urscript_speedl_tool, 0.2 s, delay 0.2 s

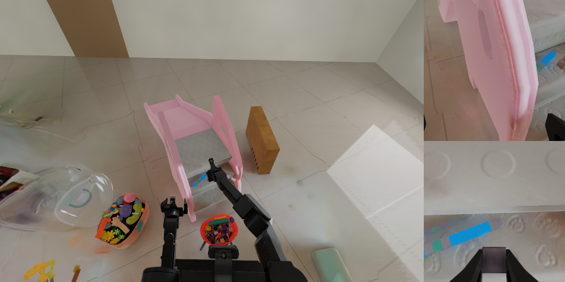R 11 1116 716, -29 72 63, 91 0 42, 19. L -194 1083 502, -2 36 93, 100 3 1, 99. Camera 1550, 1 75 67, 100 -1 0

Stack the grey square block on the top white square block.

speedl(in_tool([0.000, 0.000, 0.000, 0.00, 0.00, 0.00]), a=5) # right
rq_move(231) # right
speedl(in_tool([0.000, 0.000, 0.000, 0.00, 0.00, 0.00]), a=5) # left
rq_move(2) # left
